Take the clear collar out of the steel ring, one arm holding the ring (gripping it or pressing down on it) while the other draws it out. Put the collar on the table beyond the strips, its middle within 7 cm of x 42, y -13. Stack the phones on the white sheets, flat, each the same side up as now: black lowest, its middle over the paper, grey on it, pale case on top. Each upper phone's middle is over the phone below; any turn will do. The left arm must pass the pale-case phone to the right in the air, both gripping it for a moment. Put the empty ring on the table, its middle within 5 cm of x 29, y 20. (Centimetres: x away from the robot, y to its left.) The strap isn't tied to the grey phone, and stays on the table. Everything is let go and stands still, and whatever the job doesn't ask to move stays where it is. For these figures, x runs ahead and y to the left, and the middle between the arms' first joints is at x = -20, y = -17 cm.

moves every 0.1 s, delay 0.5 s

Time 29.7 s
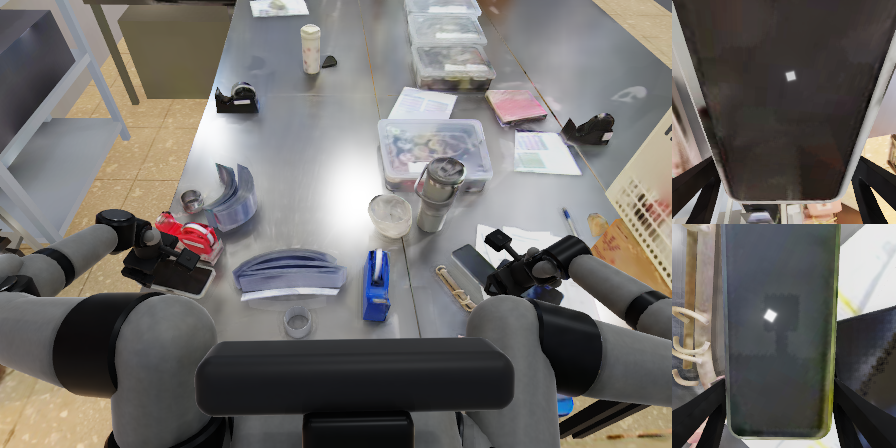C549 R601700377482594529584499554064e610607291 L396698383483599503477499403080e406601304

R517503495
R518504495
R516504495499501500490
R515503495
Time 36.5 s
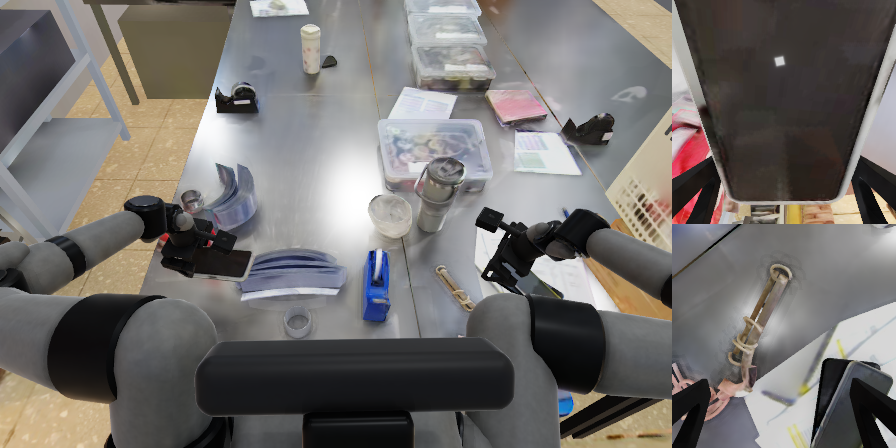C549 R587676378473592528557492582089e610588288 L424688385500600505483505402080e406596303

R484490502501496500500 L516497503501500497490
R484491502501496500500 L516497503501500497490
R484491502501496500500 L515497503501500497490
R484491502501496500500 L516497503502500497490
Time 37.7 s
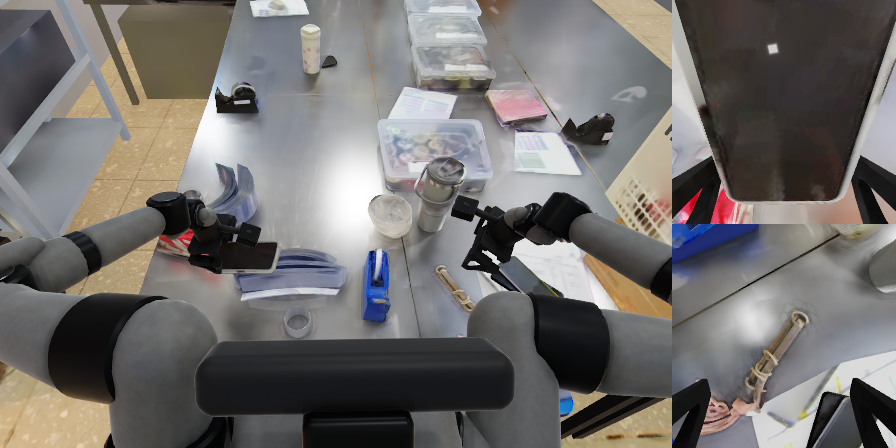C549 R573667380471592526544489589089e609588289 L439685386510599506487507401080e407597305

R484491502502496500500 L516496504502499497490
R484491501501496500500 L516495504502499497490
R484489502501495500500 L516495504502500497490
R484489502501495500500 L516496504502500497490
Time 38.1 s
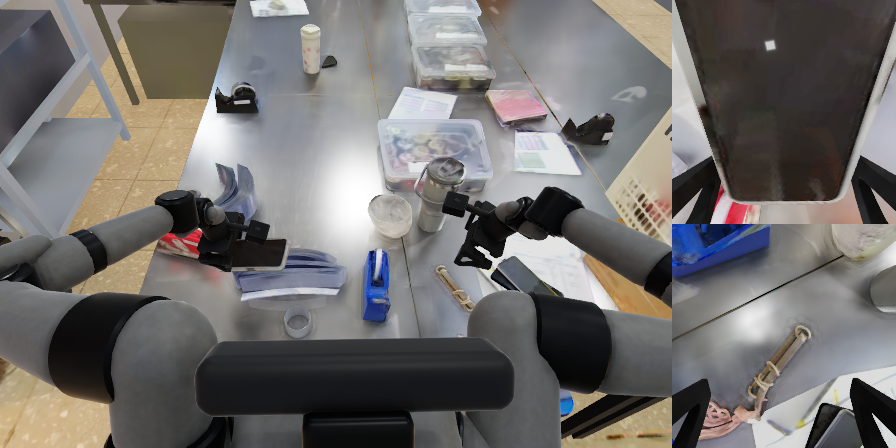C549 R568664380470592525540488591089e609590290 L445684386513599507487508401080e408597306

R484490502501496500500 L516496504502499497490
R483490502501496500500e497497505 L517495504502499496490
R484490501502495500500e497495504 L516495504501500496490
R487488504502496500500 L515497504501500497490
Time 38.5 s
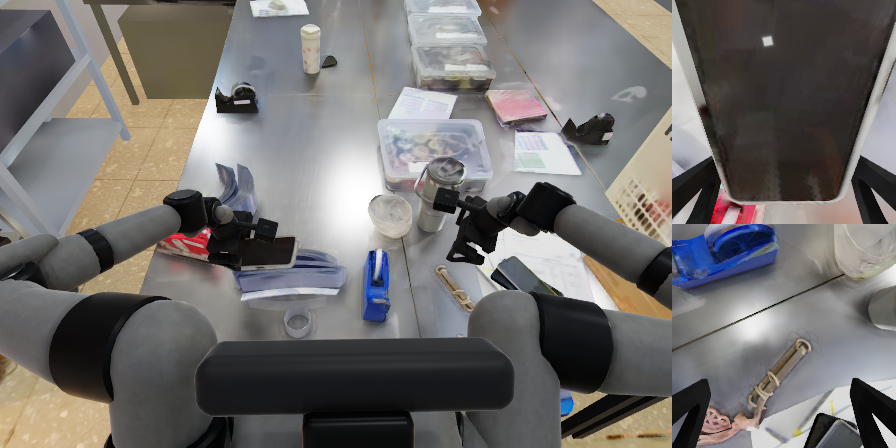C549 R563661381469592525535487593089e609591291 L450683387516598508489510401080e408598307

R487488505502496500500 L516498503501500497490
R484491502501496501500 L517498502501500497490
R484491501501496500500 L517497502502499497490
R484491501501496500500 L517497503502499497490
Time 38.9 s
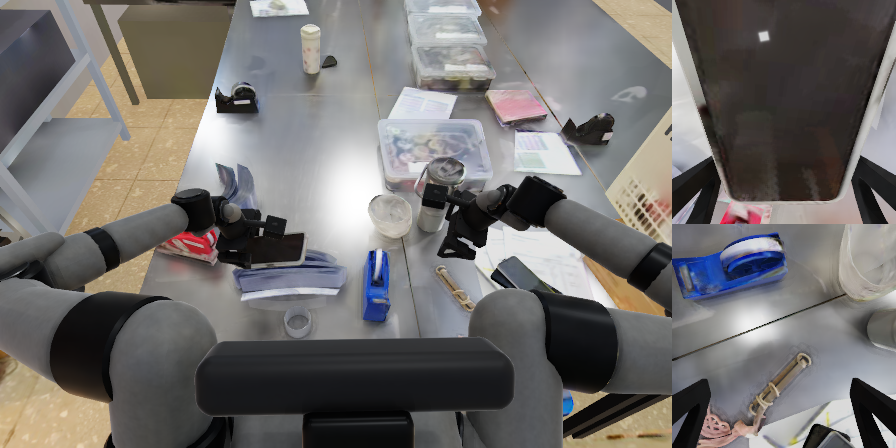C549 R557658381467592523530487595089e609592292 L456682388520597509490512401080e409598308

R483490501501495501500e497496505 L517498503501500497490
R484491500501495500500e496494505 L517498503501500496490
R487490502502496500500 L516497502501499496490
R488490503502497500500 L515497502501499497490
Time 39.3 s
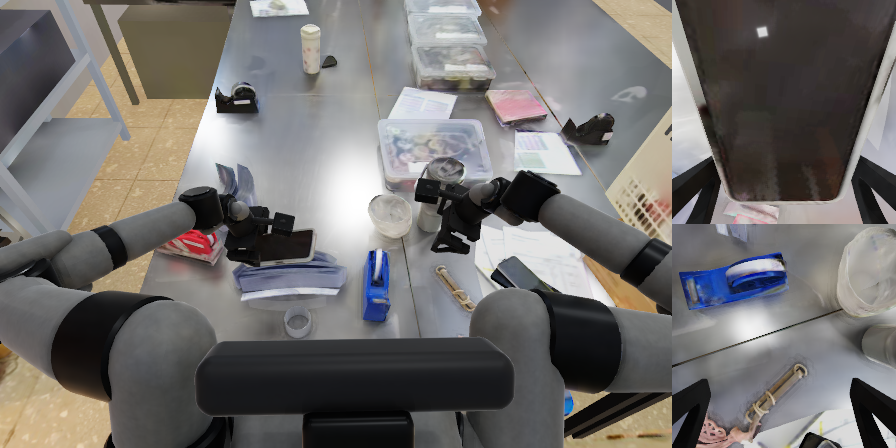C549 R553655383466591523525485596089e608593294 L461681388523597510491513401080e410599309

R487491502501496500500 L516497503502500497490
R485491502501496500500 L517497503502500497490
R485492501501496500500 L517497502501500497490
R485493500500496501500e496496506 L517497502501500497490
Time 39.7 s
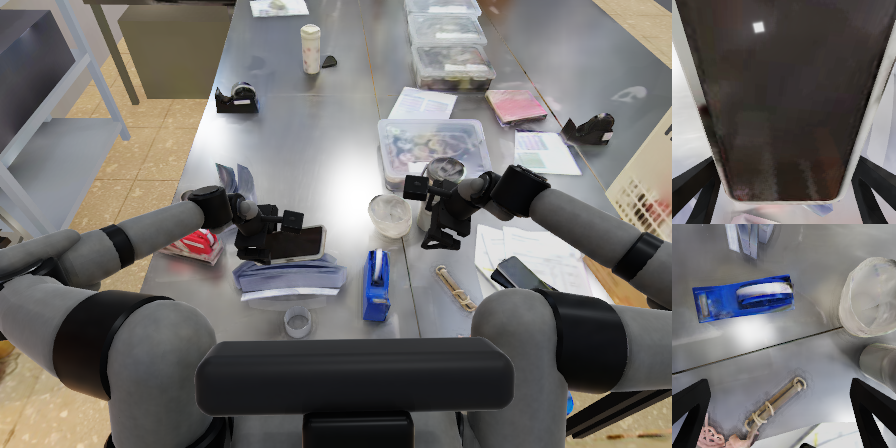C549 R546650383464591523519483597089e607593297 L467680389527596511493514401080e411601311

R485493500500496500500e495494506 L517497503502499496490
R487490503501496500500 L517497503502499496490
R486490502502496500500 L516498502501500497490
R487494501501497500500 L517497502501500497490
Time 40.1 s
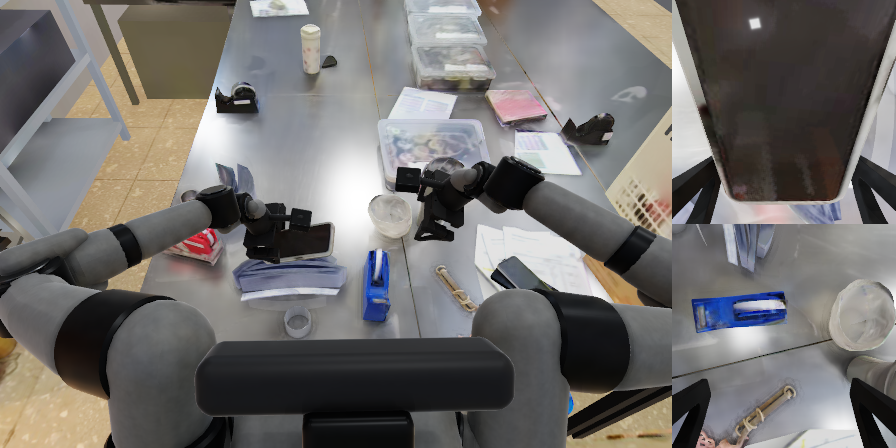C549 R541647384463590523514481597089e606593299 L473679389529595512493515401080e412602312

R486496501500496500500 L518497502501499496490
R486496501500496500500 L518497502501499496490
R487496502501497501500e495496507 L518497502502500497490
R487497501500497501500e495495506 L517497502502500497490
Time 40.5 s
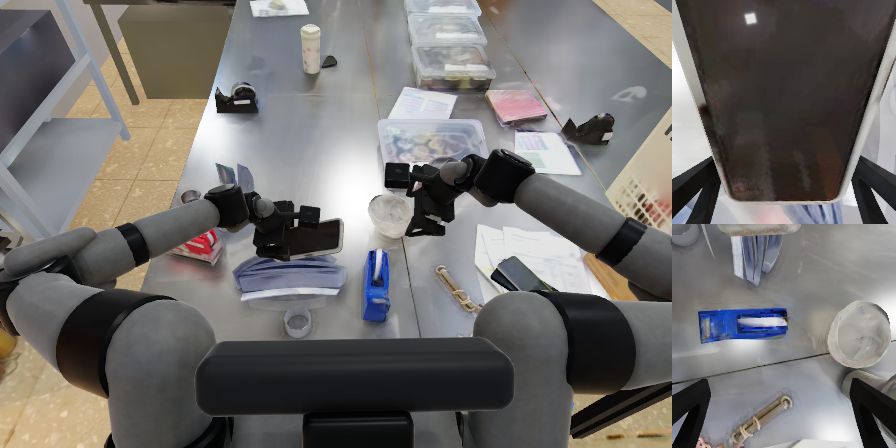C549 R536644385462590522509480598089e604593302 L478678390532594514495517402080e413603314

R488494503501497500500 L517496502501500496490
R488493503502497500500 L515497503501499497490
R489497501501497500500 L513498503501499497490
R492499500 L511498501
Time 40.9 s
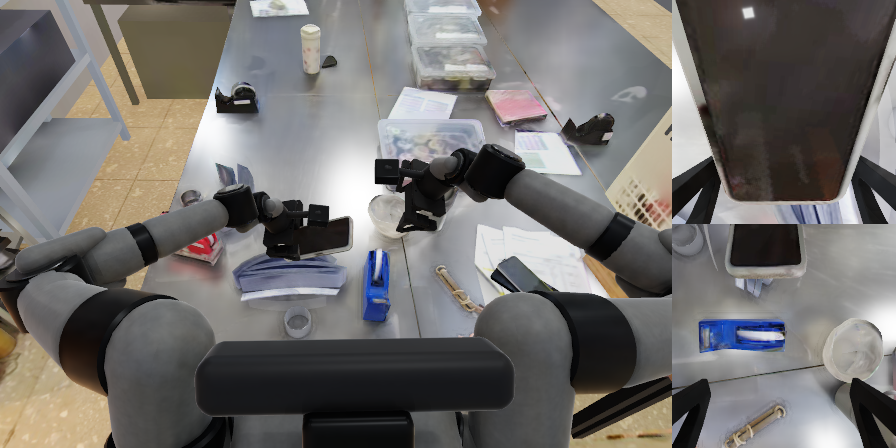C549 R532643385461590520505480598089e603593304 L483677390535592515496517402080e415605315

R495502500 L510498502
R497505500 L510498502501500498490
R498507500 L510498502
R498507501 L508498502501499498490
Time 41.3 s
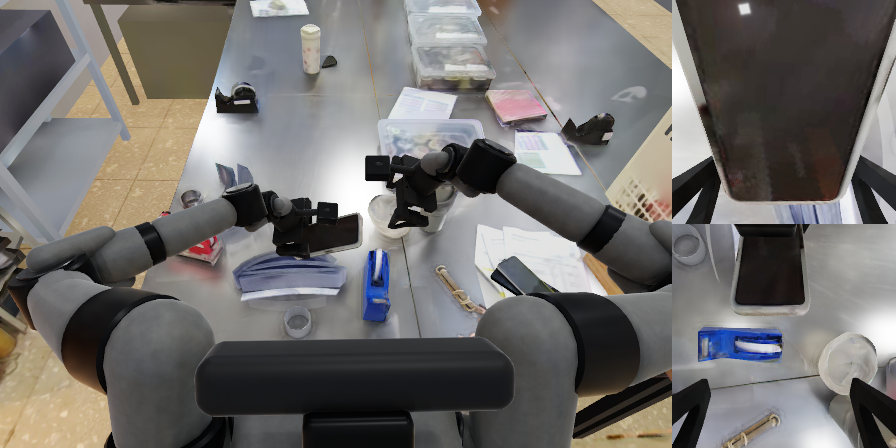C549 R527640386460589520501478598089e601593306 L489676391538591516497519402080e416606316

R498506501e498497502 L508498502
R498507500e498496501 L508498502501500498490
R498502502 L509498502501500497490
R496500503 L508498502
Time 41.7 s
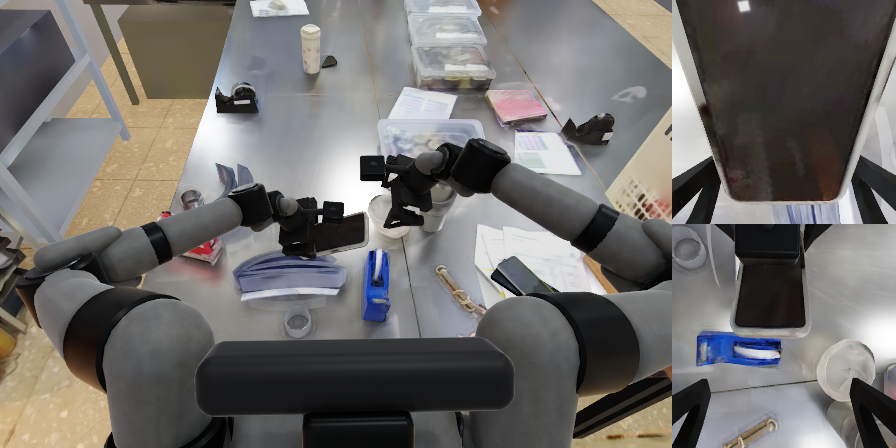C549 R525641386459589520500478598089e600593307 L491676391539590516497519402080e417607317

R497502502 L508498502
R497503502 L509499501
R497504501 L508499501501500498490
R497505502 L506499502
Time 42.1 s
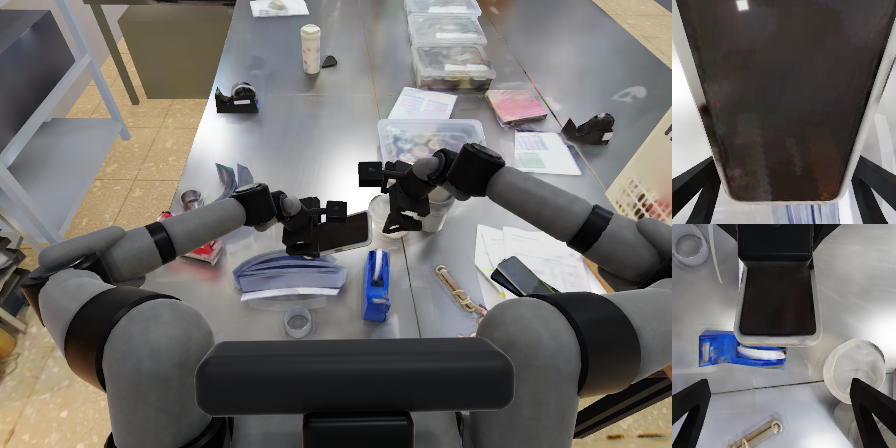C549 R525644386460590519501480598089e600593308 L493675391540590517499519402080e418608318

R498505502 L507498502
R498506501 L508498502501500498490
R498506501 L507499502
R499504501 L504499502
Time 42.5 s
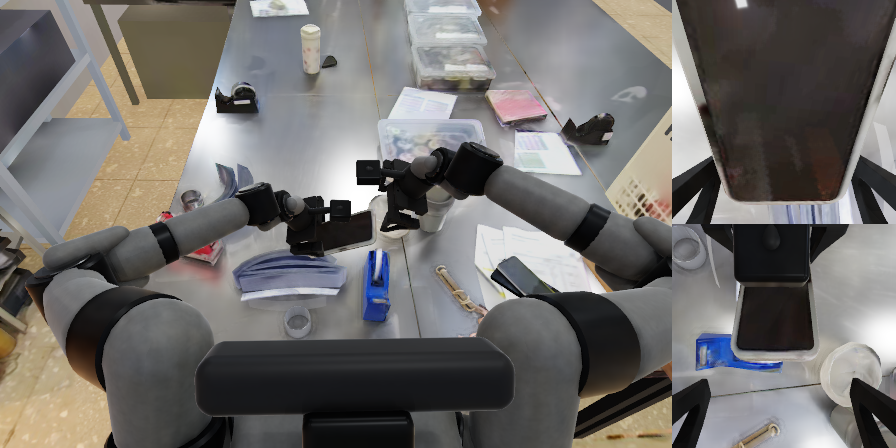C549 R524644386460589519500479598089e599594309 L495675391542589517499520402080e419608318

R500503501 L503499502
R500502501 L502499502
R500502500 L502499502
R500502500 L502500502
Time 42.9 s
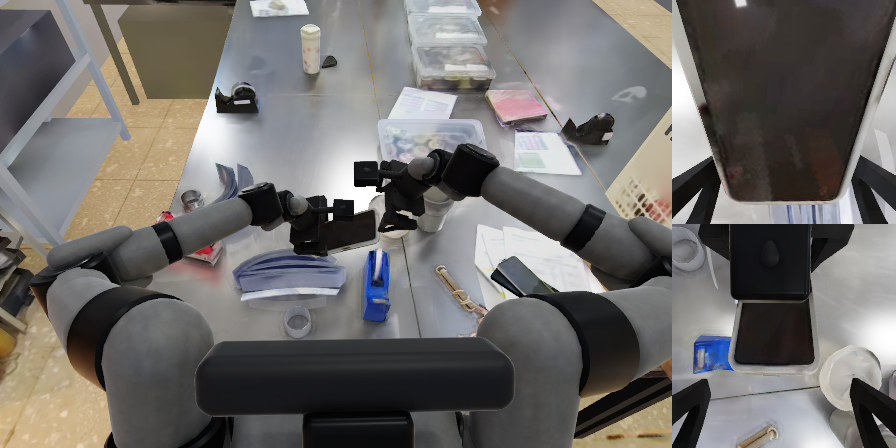C549 R523645387460589519500479598089e599594309 L497674391542589517499520402080e419609319

R500502500 L502500501
hold
hold
hold
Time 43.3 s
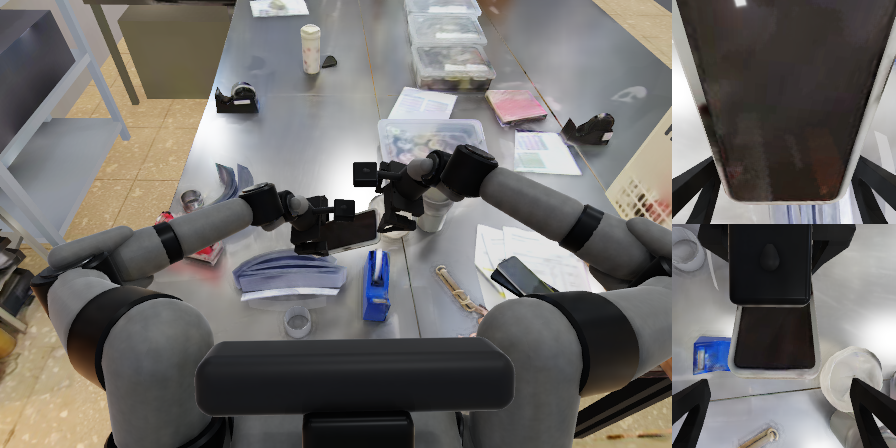C549 R523645387460589520500479598089e599595310 L497674391543589518499520402080e419609319

hold
R499506501500499501500
R498512501
R498515501500500502500
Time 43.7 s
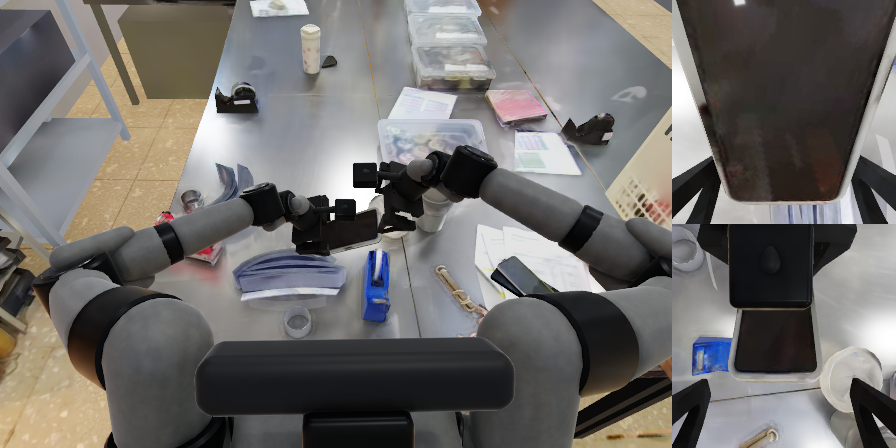C549 R523646387460589520500478598089e599596310 L498674392543588518499520402080e419609319

R497511500500499503500
R497509501
R498509502
R497509502500500502500
R496509500
R497508501
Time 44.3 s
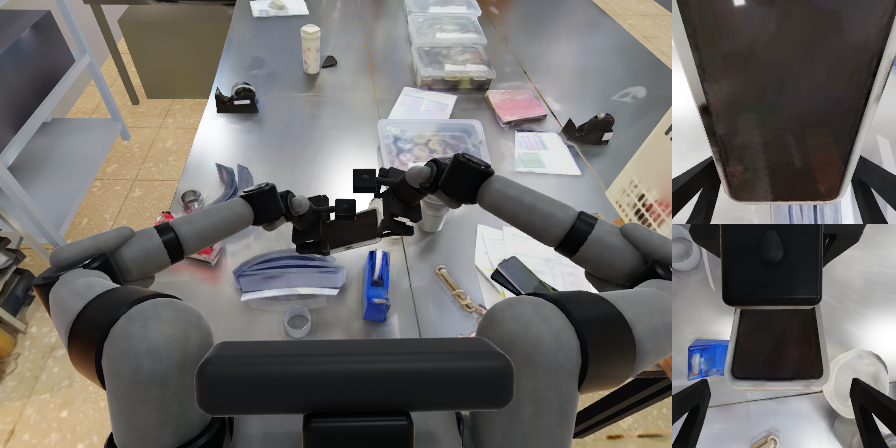C549 R522651387457588519500479598089e599598310 L498674392543588518499520402080e419610319

R497504501
R497504501
R497504501
R497505501500499501500
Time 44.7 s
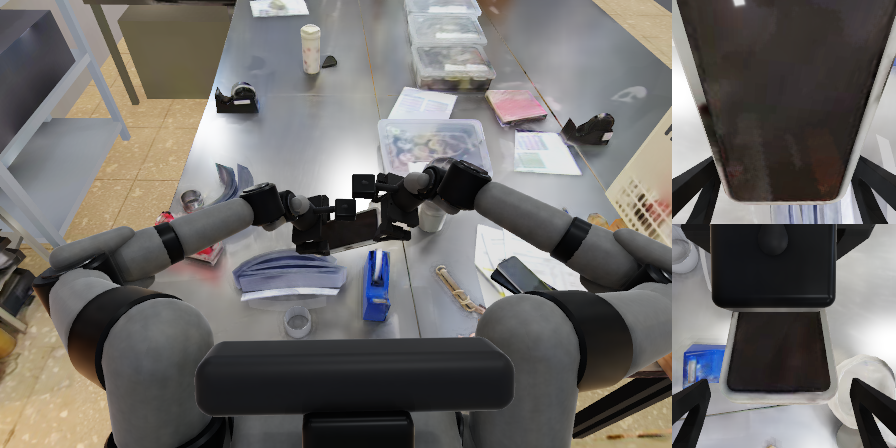C549 R522655388456588519501479598089e599600310 L498674392543588518499520402080e419610319

R497504501
R497504501
R497504501
R498503501
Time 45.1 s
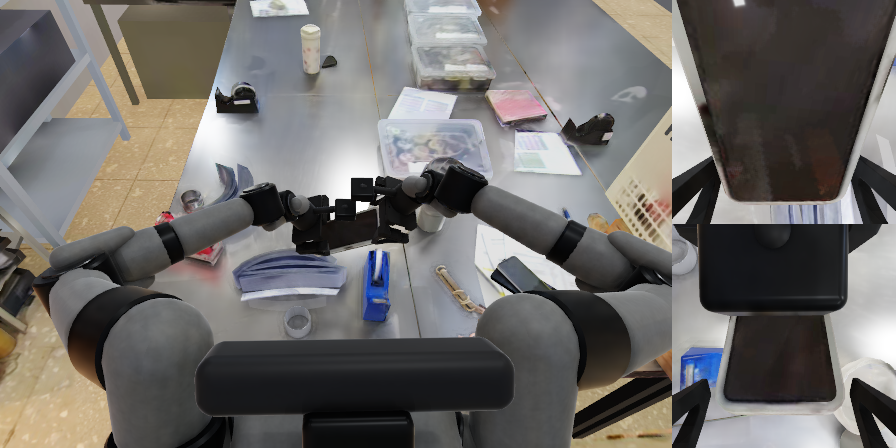C549 R521657388456588519501479598089e598602311 L498674392543588518499520402080e419610319

R498503502
R497503501
R496503501
R496503501
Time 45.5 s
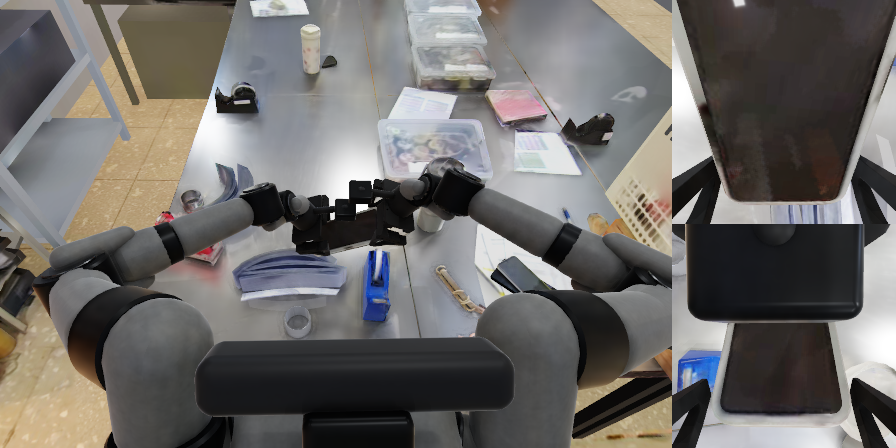C549 R520659388456588519501479598089e598603311 L498674392543588518499520402080e419610319

R497504502
R497504501
R498503500
R499501500501500501460
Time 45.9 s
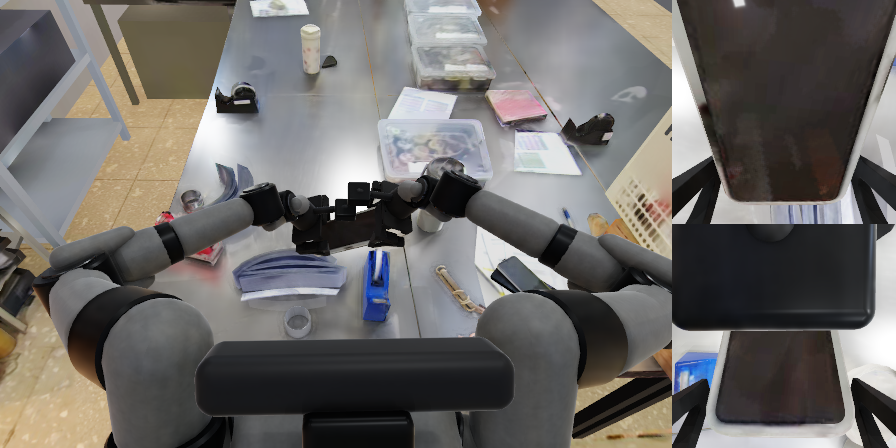C549 R519660389455588519501479598089e597604312 L498674392543588518499520402080e419610319

R500500501501500501460
R499499500500499501460
R498498500500499501460
R499498500500499501460
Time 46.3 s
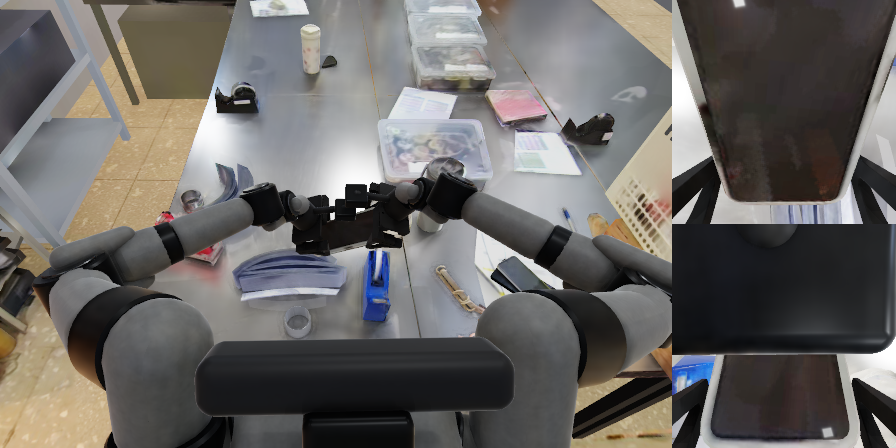C549 R519662389455587519501479598089e597605313 L498674392543588518499520402080e419610319

hold
hold
hold
hold
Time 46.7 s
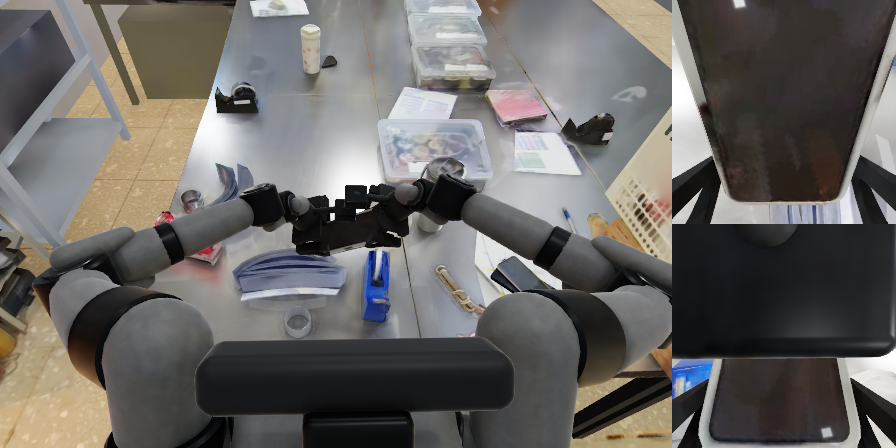C549 R519662389455587519501479598082e597606313 L498674392543588518499520402080e419610319

L500500500500500499514
L500500500500500499512
L499500500500499500510
L499503498
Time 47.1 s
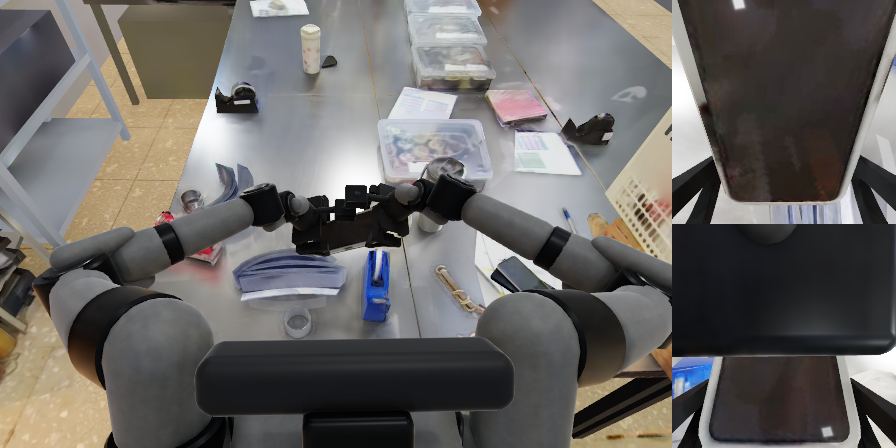C549 R519662389455587519501479598082e597606313 L498674392543588518499520402080e419610319

L500503498
hold
hold
R505497499 L496496498500500500482
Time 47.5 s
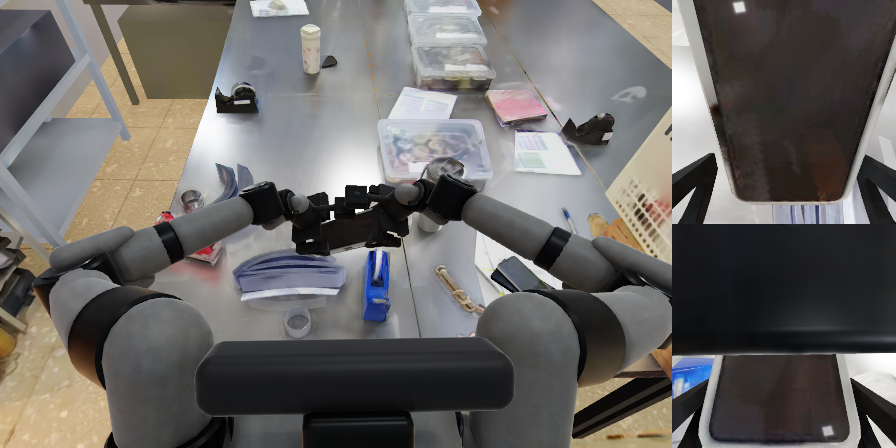C549 R518662389454587519500479598082e597606313 L498674392544588519500521402089e419610319

R509494498 L493491496500499499482
R512491497 L490488496500499499491
R515490500 L487486499501498500493
R518492501 L486488500500498500493
R519494502501502498490 L485497498500496499493
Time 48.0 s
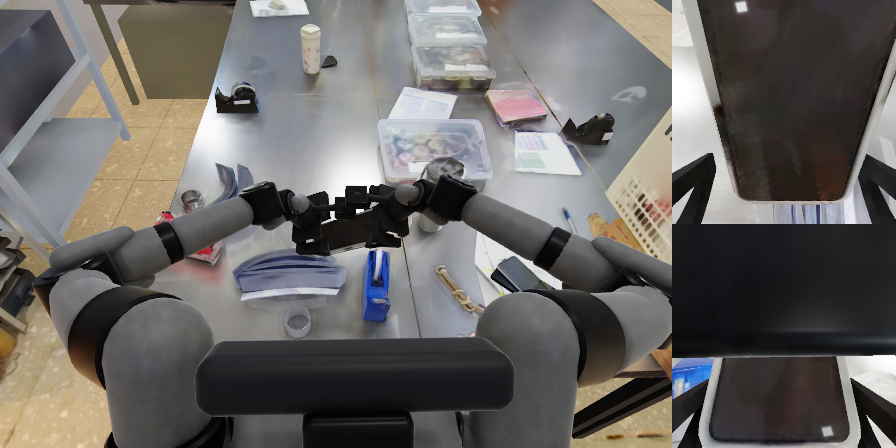C549 R519662389454587519501479598082e597605312 L499674391544588518499521402080e419609319

R523496503501504499490 L485504496499495498490
R527497503501505499490 L483509496499494497490
R530497505501507499490 L480514496499492498490
R532497508501508498490 L476517497498491499490
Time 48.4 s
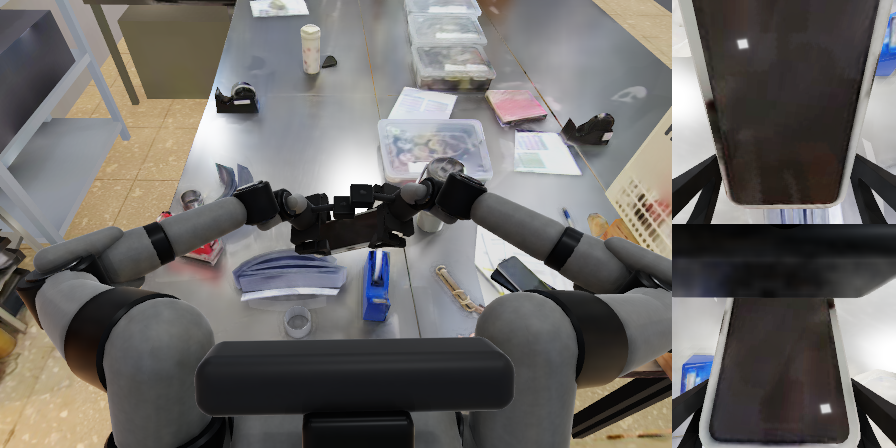C549 R521659386452586517498480598082e599603309 L499668388548586518500520402079e416608316

R534495511502508498490 L472518498498491500490
R533494514503508497490 L470519501498491502490
R536497515504510496490 L467522502497491503490
R540498516504511497490 L465524502497490502490
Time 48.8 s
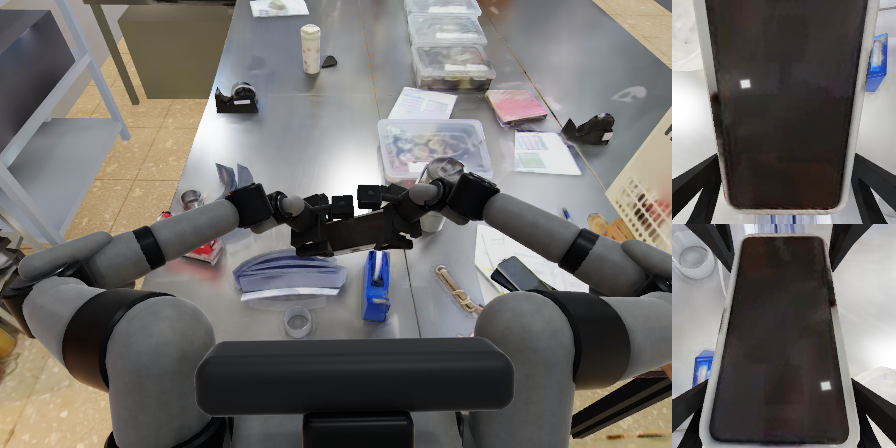C549 R523658383449585514498482598082e601600306 L501666384555582518503520402079e413608314

R544499517504512497490 L462526502497489503490
R548499519504513496490 L460528501496488504490
R549498520505513495490 L458529501496488504504
R525500505501507500490 L486514492498495498506
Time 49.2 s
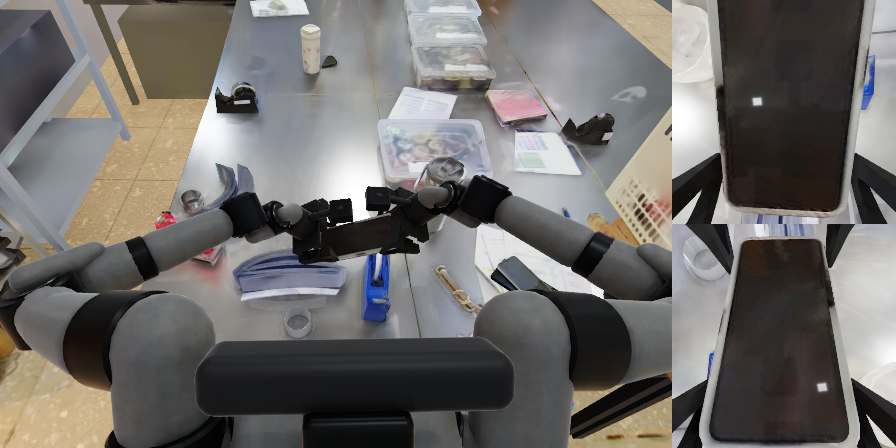C549 R525658380446583512499485599082e604598303 L503666381562576519507520402079e410610310

R509501497500503504490 L502505490499498495500
R500500500500500500490 L500500500500500500500
R500500500500500500490 L500500500500500500500
R497498501 L503498499
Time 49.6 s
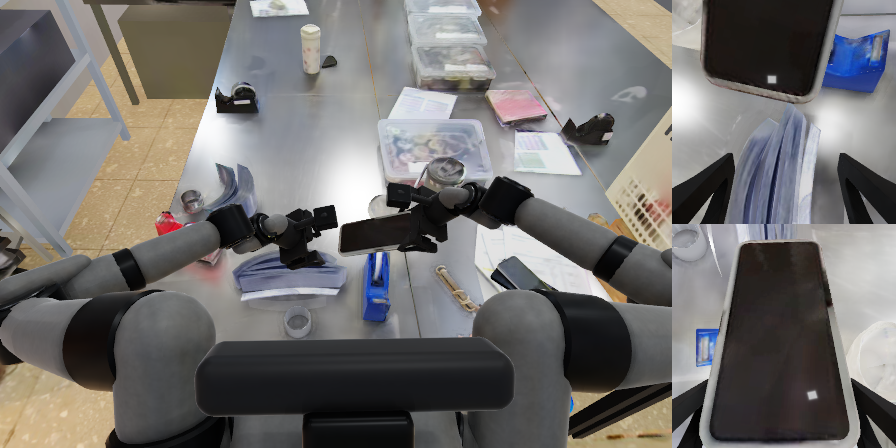C549 R542658386453585523513481597082e605595299 L489675381556579525519517403068e408610307

R499497501
R500498502
R500498502
R500498502
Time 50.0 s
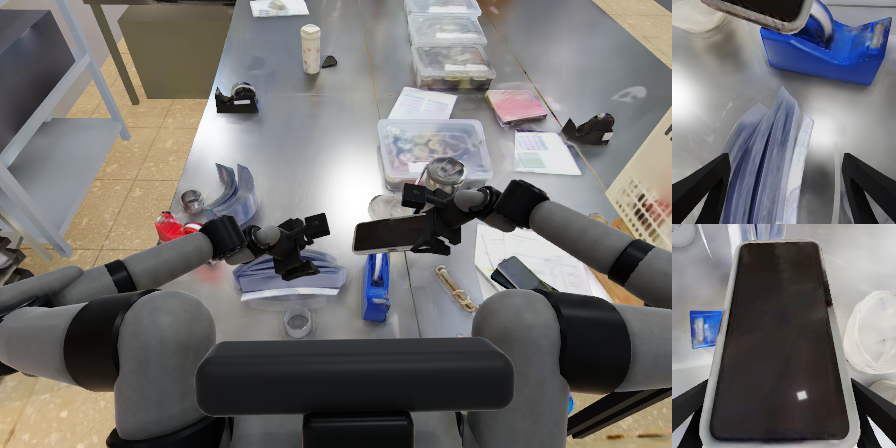C549 R542659384450584521515484598082e606593297 L491675379559577525521516403071e407611304

R500498502
R500498502
R500498501
hold
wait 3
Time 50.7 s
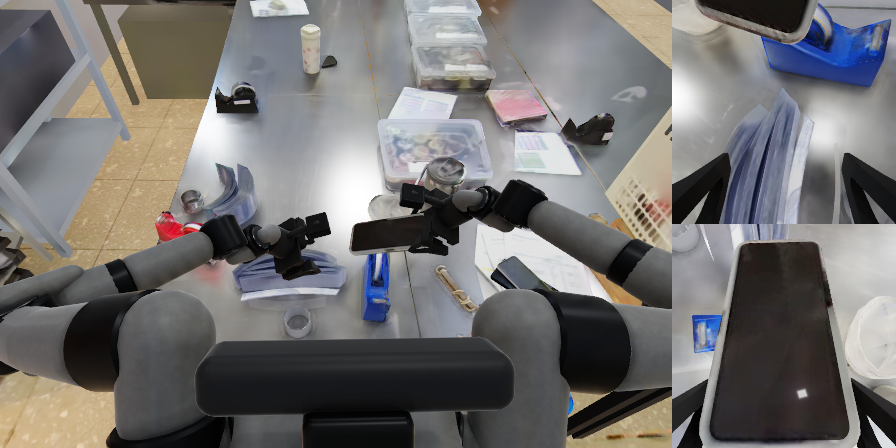C549 R542659384449584521515484598082e606594297 L492675379559577525521516403071e407611304

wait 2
R506501499500502501490 L498502497500499498500
R511503499500503502490 L497505494500497496500
R516505498500504501490 L496508492499496496500
R517506498499504501490 L496508491499496496500
R518506498499504501490 L497506491500496495500
R518506499499505502490 L496506491499496495500
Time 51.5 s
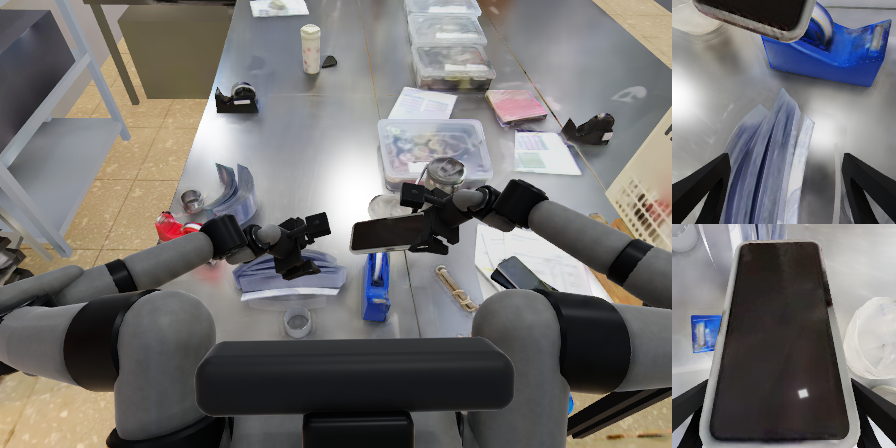C549 R542658384448583522516484597082e607593296 L491675379560576526522516404071e406611303

R514505500499504501490 L497505494499498497500
R514506499499504501490 L498503496500498497500
R515506498500504501490 L498503496500497497500
R520508498499505501490 L497505494499497496500
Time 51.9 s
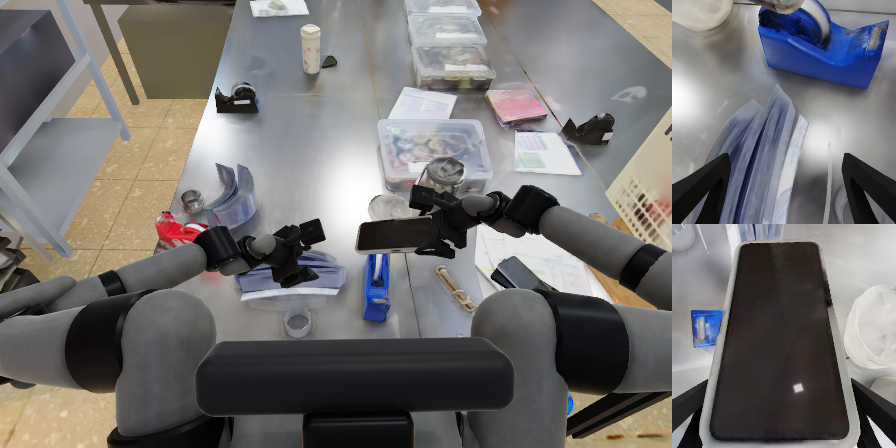C549 R546660383447581524519484597082e607591294 L490677376562572529527515405071e405612300

R520509497499505501490 L497505493500497496500
R518509497499505502490 L497506493500497496500
R518510496498504502490 L497506493500497496500
R519510497498505501490 L497506492499497496500
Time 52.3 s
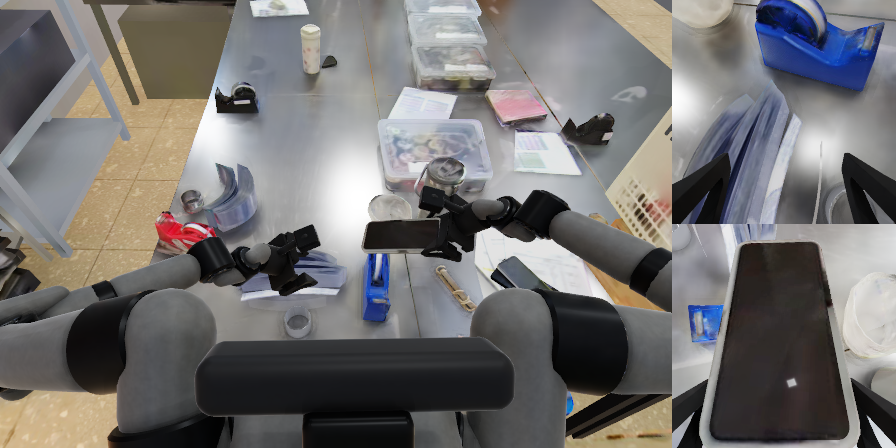C549 R550660383446580527524485596082e608589292 L489679373564570531531513406071e403612298

R518509496499505501490 L498505492499497497500
R517508496499504502490 L498504494500497497500
R519509497499505502490 L499505494500497496500
R519510497499505501490 L498506492499497497500
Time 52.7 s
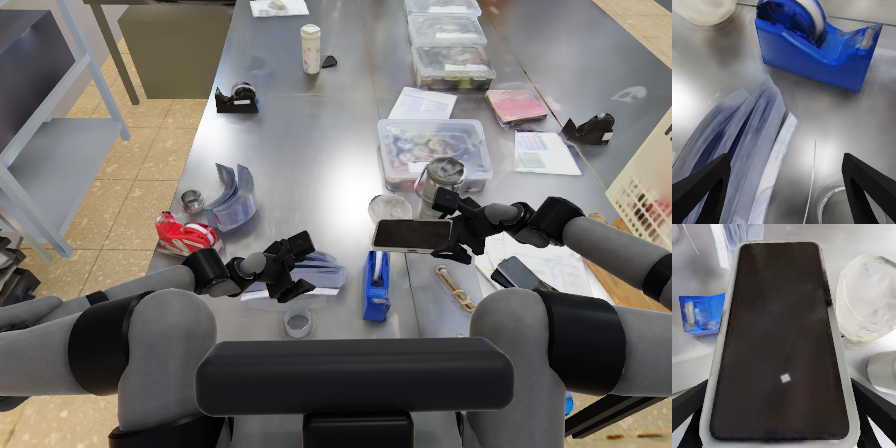C549 R557662382445578530530486594082e608587289 L487681371567566534536512407071e402613295

R518510496499504501490 L498506492499498497500e499496497
R518510496499504502490 L498504493500498497500
R518510496499505502490 L497504496500497497500
R518510496499505501490 L494504498500496498500
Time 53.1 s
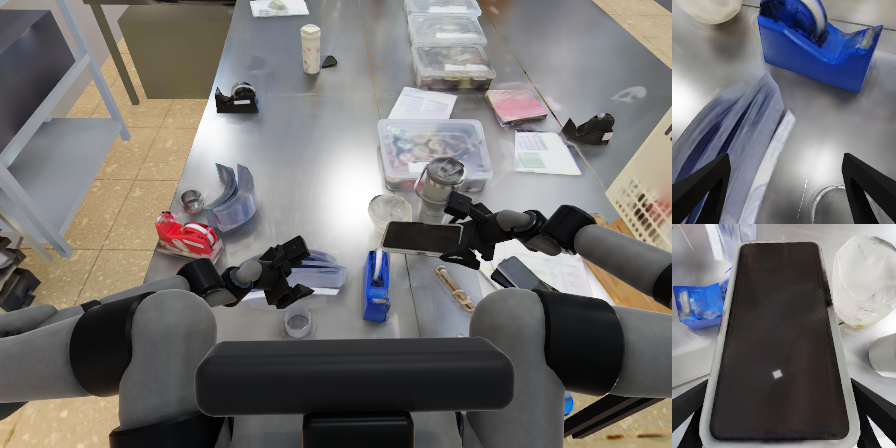C549 R562664382444577532535486593082e608586288 L487682370568563538540511409071e401613293

R517509496499505501490 L496505496500497497500
R518509497499505502490 L497505495500498497500
R518510496499505502490 L497505496499498498500
R518511496499504501490 L496505497500497498500
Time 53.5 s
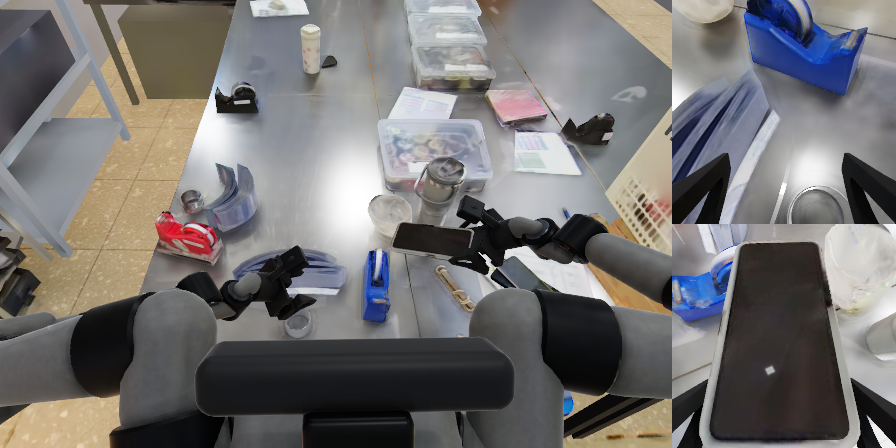C549 R567666381444575535540488591082e608586287 L487684366570560539542509410071e401613291

R518511495499504501490 L496505496500497498500
R518510496499505502490 L496506495499497498500
R518510496499505502490 L497506495499498498500
R517510496499504501490 L497505495500498498500
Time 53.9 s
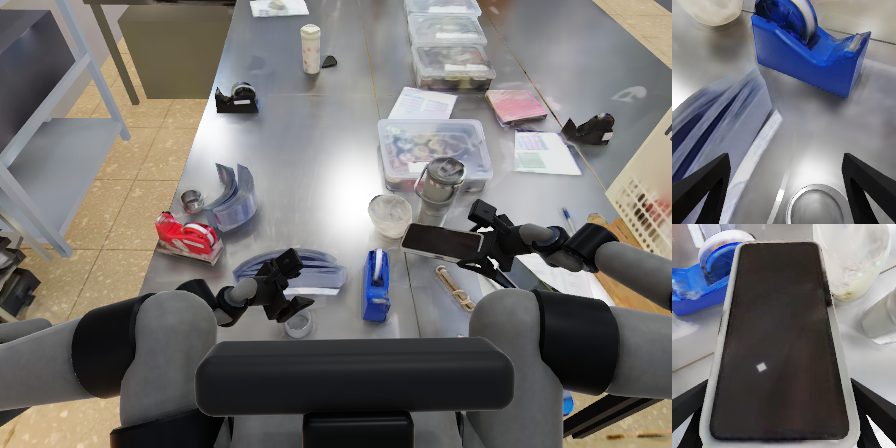C549 R573668381444573538545488588082e608585286 L486685365571557541545508411071e400613290

R517511495499504501490 L496506495500497498500
R517510495500505501490 L496506495
R518510495500505501490 L497505496499498499500
R518510495499504502490 L497504497500498498500
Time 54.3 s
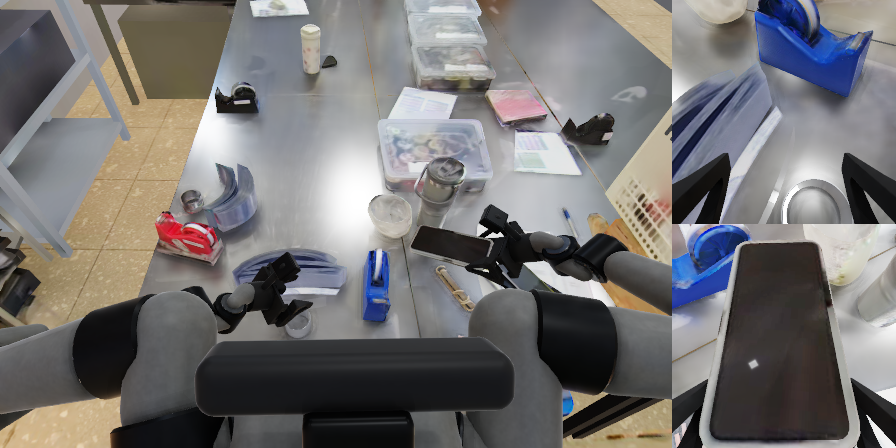C549 R578671380443572541550490586082e609586286 L486685364572554544548507412071e400613289

R518510496499504502490 L497505496
R517511495499504502490 L497506495499498499500
R514511494499504502490 L497505496499498499500
R515511494499504502490 L498504496500498498500
